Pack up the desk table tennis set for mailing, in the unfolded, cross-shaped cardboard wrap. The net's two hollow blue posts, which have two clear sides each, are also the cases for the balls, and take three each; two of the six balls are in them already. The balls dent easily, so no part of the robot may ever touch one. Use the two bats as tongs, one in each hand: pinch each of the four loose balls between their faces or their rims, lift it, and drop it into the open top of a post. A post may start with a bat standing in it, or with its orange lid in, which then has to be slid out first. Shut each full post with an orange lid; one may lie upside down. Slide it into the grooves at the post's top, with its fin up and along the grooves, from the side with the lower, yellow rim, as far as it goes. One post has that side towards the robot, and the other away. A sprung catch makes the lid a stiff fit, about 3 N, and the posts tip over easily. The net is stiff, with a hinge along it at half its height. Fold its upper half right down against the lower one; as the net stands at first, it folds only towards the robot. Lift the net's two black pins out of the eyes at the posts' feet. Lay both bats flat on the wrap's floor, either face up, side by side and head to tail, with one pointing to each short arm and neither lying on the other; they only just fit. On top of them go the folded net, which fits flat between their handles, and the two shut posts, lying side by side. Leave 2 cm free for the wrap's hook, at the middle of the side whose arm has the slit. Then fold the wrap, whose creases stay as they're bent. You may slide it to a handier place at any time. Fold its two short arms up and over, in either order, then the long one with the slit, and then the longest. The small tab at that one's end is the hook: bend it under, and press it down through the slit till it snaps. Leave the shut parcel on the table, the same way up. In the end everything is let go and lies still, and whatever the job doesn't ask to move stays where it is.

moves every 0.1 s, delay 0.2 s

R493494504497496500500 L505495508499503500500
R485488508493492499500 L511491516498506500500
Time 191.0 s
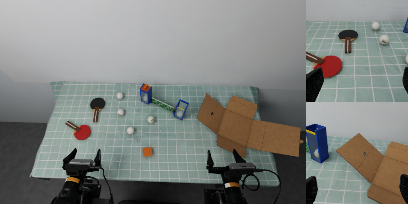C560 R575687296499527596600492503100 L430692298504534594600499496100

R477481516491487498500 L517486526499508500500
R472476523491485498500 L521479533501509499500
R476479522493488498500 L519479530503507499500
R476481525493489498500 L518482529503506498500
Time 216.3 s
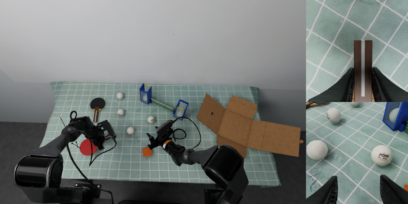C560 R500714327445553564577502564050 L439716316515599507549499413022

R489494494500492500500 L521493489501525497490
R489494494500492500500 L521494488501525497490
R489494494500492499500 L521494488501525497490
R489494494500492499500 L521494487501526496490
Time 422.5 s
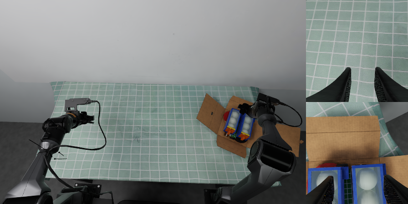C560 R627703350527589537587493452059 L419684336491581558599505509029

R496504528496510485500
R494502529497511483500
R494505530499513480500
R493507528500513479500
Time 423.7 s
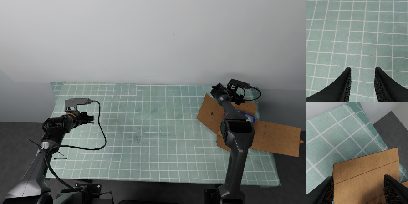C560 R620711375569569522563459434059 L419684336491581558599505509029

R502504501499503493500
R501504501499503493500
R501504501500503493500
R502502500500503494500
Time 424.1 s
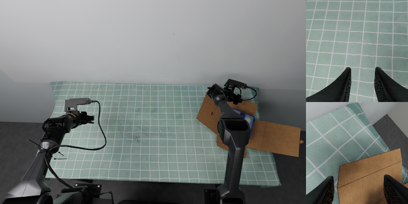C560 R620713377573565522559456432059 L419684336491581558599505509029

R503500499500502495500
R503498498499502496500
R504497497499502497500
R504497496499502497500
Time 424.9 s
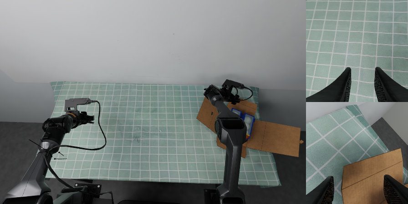C560 R619714378576561521556454431059 L419684336491581558599505509029

R500501498
hold
hold
hold
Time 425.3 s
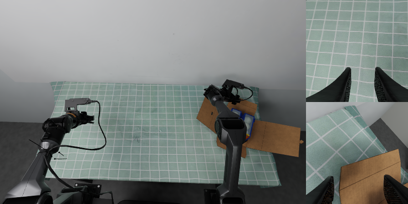C560 R620714377577561520555453431059 L419684336491581558599505509029

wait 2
R509506503500501500500
R518513505
R523514504501502500500
R525512503
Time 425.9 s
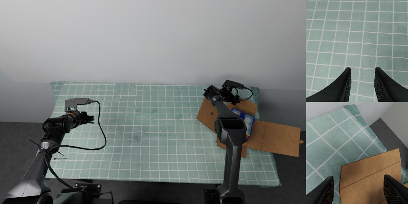C560 R620715377577561520555452431059 L419684336491581558599505509029

R514498498505504502500
R504486494509505503500
R497479488511507503500
R494475483512508503500
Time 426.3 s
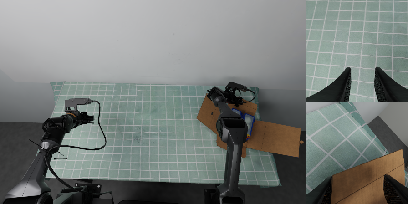C560 R626719376577561518553453429059 L419684336491581558599505509029

R493477483511508503500
R493480484510507502500
R495483486508506501500
R497486490506504501500
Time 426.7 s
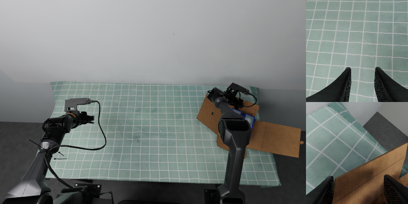C560 R623714371577561518548463421059 L419684336491581558599505509029

R499487492505503501500
R499488492505503500500
R499489492505503500500
R498489492505503500500
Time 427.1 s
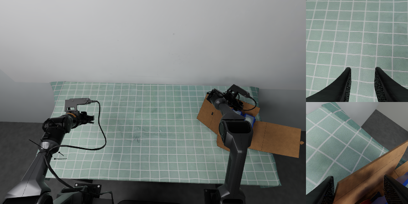C560 R621712368577561518545468417059 L419684336491581558599505509029

R498489492504503501500
R499490493504503501500
R500491496503502500500
R501493497
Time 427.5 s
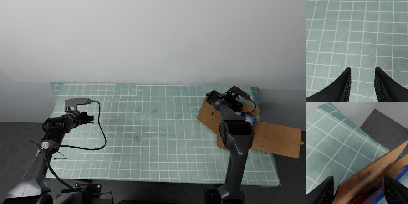C560 R620710366577561519544471415059 L419684336491581558599505509029

R502494498
R502494499
R502494499
R502494499
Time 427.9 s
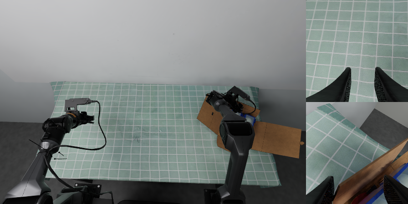C560 R620710365577561519543472414059 L419684336491581558599505509029

R502495499
R502497499
hold
hold
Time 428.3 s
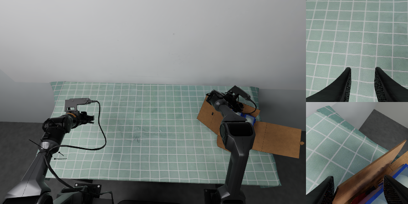C560 R620708365577560519542473413059 L419684336491581558599505509029

hold
R492492500
R482484500
R482480504497496506500
R486480509495492510500
R494485513493487514500
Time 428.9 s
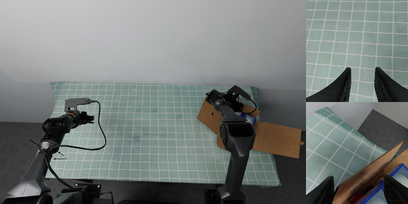C560 R618706365577561518542473413059 L419684336491581558599505509029

R502490514493485516500
R510493513493483517500
R513494512494482517500
R515494511495481516460
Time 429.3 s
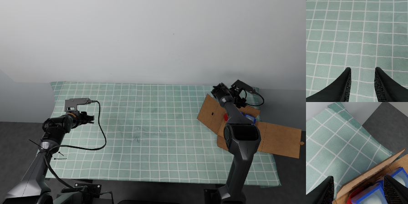C560 R618701366566572520554473421059 L419684336491581558599505509029

R516494511496481515460
R516494511498480515460
R514494510500480514475
R508495510501485510490
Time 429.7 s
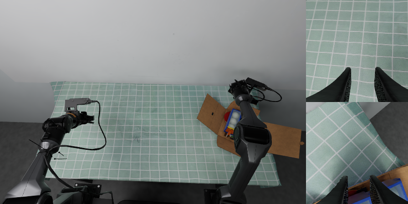C560 R625700366548585522571478433018 L419684336491581558599505509029

R506495509503487508500
R505495509503488507500
R506497508503488506500
R507496508503489506500
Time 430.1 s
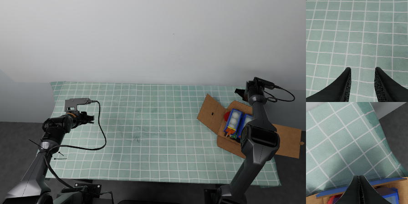C560 R629700366533591526582486445000 L419684336491581558599505509029

R504497508503493504500
R503498508503493504500
R504501506502493504500
R505502505502492505500
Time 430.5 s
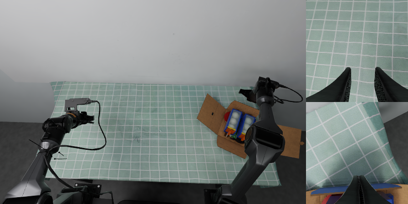C560 R632698366525592530588492453000 L419684336491581558599505509029

R504503505502494504500
R501504506502496502500
R499504507
R498503507
